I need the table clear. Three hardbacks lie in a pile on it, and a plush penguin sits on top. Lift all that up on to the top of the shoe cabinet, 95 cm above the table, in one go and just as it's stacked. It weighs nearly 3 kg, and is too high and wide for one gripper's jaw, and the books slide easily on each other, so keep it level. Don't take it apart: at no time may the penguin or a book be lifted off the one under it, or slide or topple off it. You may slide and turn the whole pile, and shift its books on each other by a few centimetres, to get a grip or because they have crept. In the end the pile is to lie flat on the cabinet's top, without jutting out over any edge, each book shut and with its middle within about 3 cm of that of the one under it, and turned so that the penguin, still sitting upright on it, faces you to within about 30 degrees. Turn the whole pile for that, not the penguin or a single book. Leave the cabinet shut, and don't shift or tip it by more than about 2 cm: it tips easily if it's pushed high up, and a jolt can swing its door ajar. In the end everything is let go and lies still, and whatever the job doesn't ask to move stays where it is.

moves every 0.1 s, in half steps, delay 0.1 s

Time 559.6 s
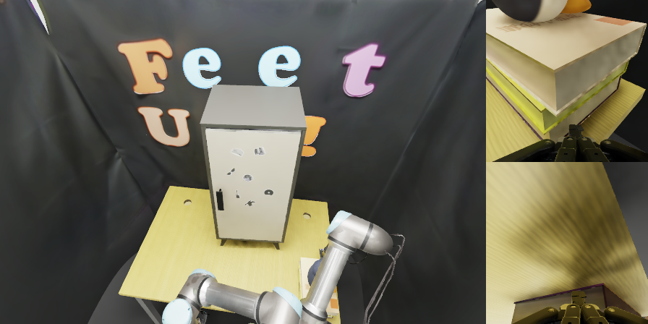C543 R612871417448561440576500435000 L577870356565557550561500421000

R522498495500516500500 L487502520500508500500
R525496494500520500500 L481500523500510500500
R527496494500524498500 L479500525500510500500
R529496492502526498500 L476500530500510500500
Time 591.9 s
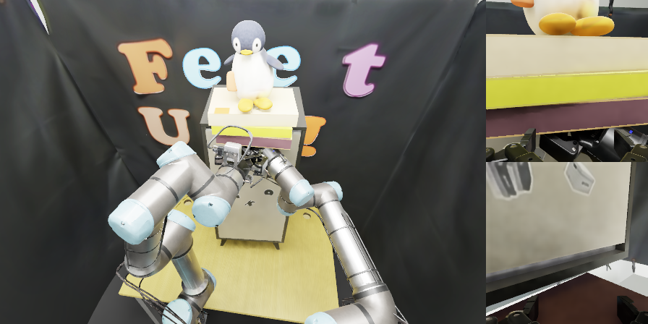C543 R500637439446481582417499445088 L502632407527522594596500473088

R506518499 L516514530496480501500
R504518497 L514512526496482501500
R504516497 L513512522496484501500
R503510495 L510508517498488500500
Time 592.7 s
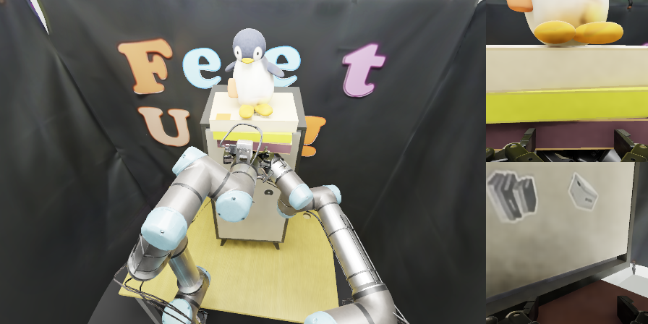C543 R501642440446480582417500445088 L504634412516524596599500484088

R501494494
R501492494
R501492494
R501492496
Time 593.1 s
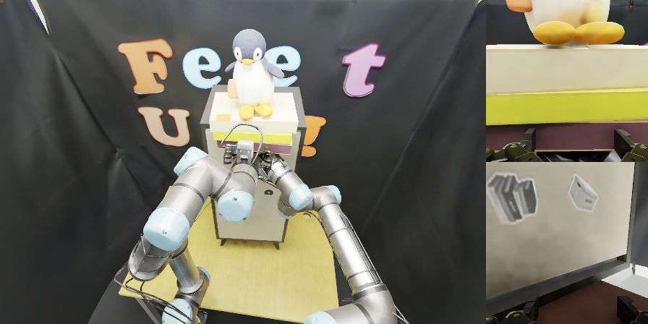C543 R501641440446480582417500445088 L504634412515524596599501484088

R501494496
R500496498
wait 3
L501500504
L502500512
L503500520
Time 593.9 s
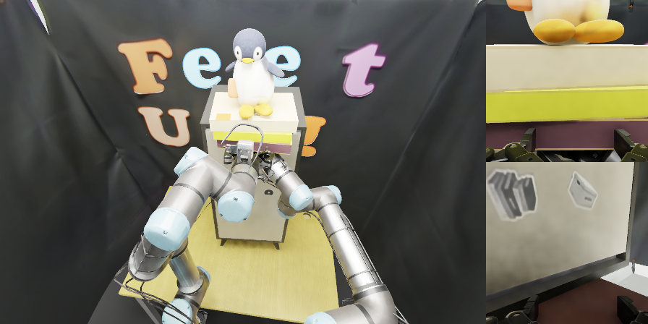C543 R501641439446479582417500445088 L505635412515524596599501484088

L504498528
L505498534
L503498538
L504498540
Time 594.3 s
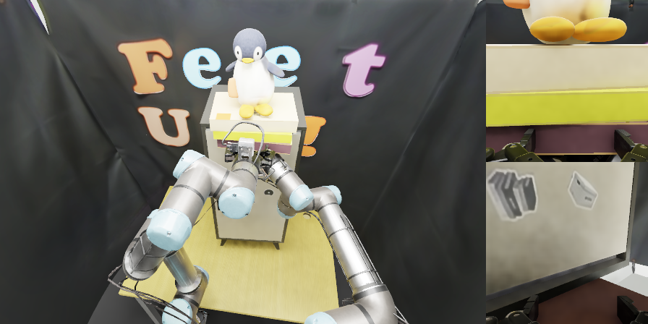C543 R501641439446479582417500445088 L505635416515524596599501484088

L502498540
L502498540498500500500
L502498540
L502498540
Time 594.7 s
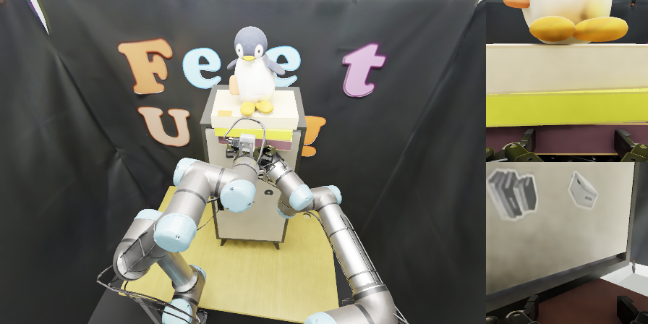C543 R501641439446479582416500445087 L506634420516525596599501484088

L501500538
L501500538
L501500538
L499500538
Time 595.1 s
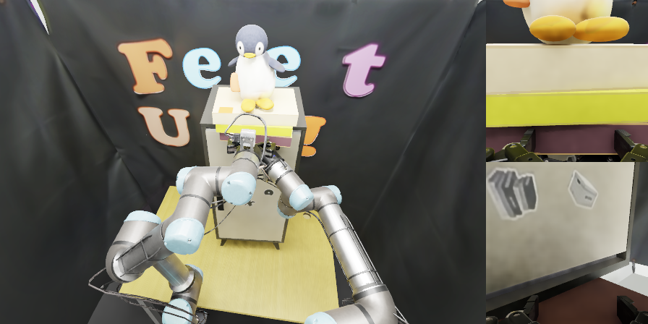C543 R501641439446479582417500445088 L507634424516525595599500484088

L499500538
L499500538
L499500538498500500500
L499500538
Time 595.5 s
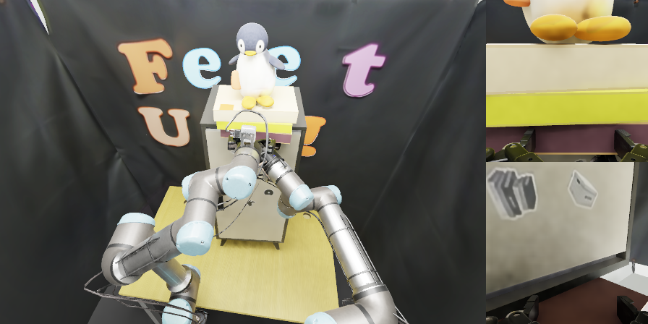C543 R501641439446479582417500445088 L507634429516525595599500484088

L502500540
L502502540
L504502540
L503502538498500500500
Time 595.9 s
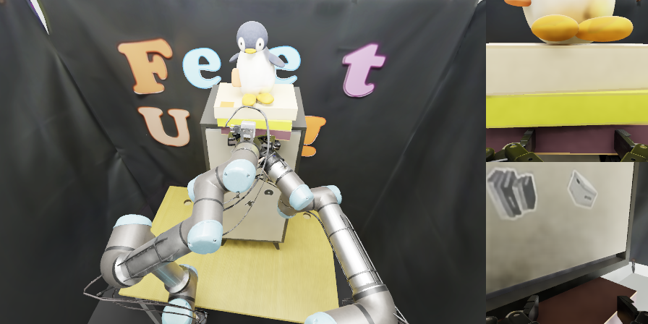C543 R501641439446479582417500445088 L507634433516526595599500483088

L503502538
L501502538
L501502538496500501500
L502502544
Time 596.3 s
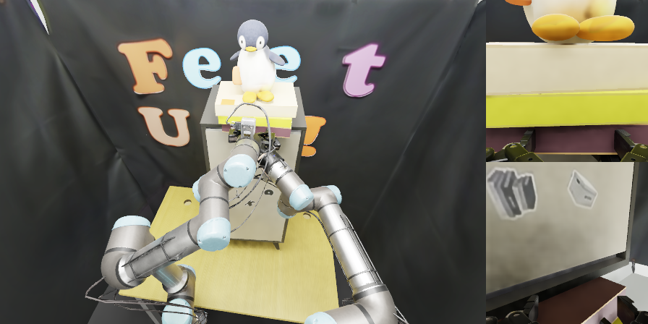C543 R501641439446479582417500445088 L507634437516527595599500483088

L502502544
L502500542
L500500540
L500500540498500500500
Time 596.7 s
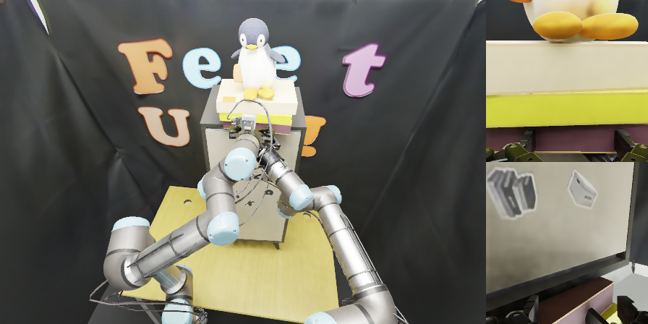C543 R501641439446479582417500445088 L507635442516528595599500483088

L500500540
L500500540496500503500
L501500538
L499500538
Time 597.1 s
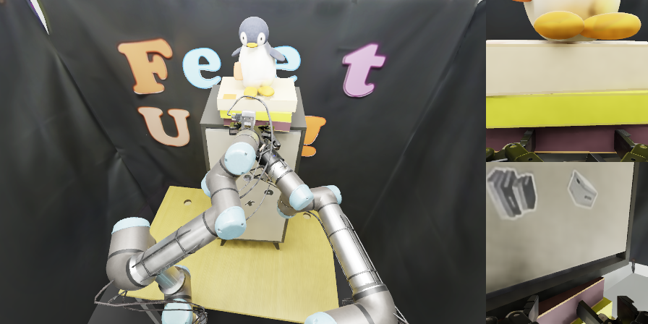C543 R501640439446479581417500445088 L507635446516529594599500483088

L499500538
R500504502 L499500538498500500500
R500504502 L500500540
L502500540496500501500
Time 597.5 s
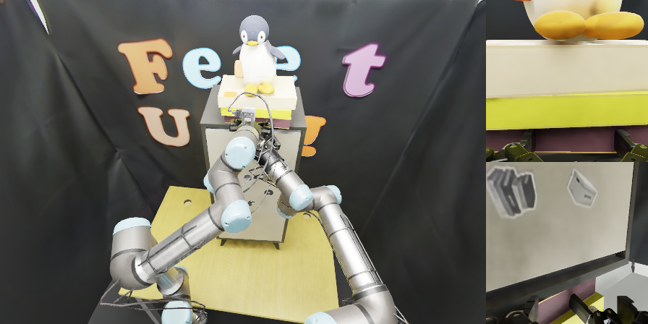C543 R501640439446479581417500445088 L508635451516530594598500483088

L502500540
L500500532
L500500528
L500502526
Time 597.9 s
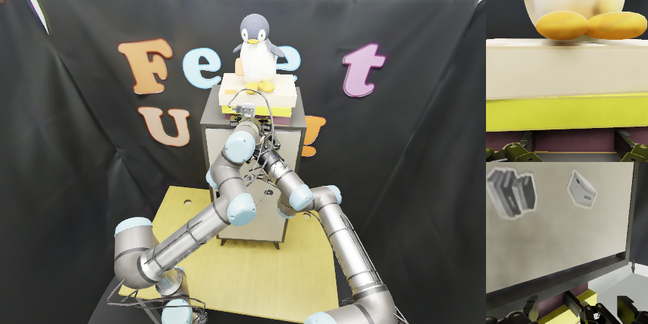C543 R501641439446479582417500445088 L508634455517531593598500483088

L499502524
L499502524498500500500
L499502524
L499502524
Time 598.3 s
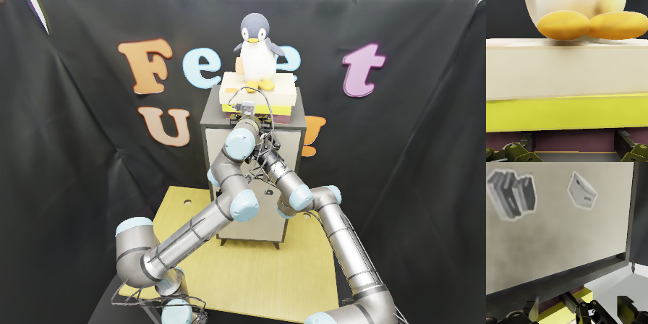C543 R501641439446479582417500445088 L508635457517532593598500482088

L499500522
L499500520498500500500
L501500518
L500500516
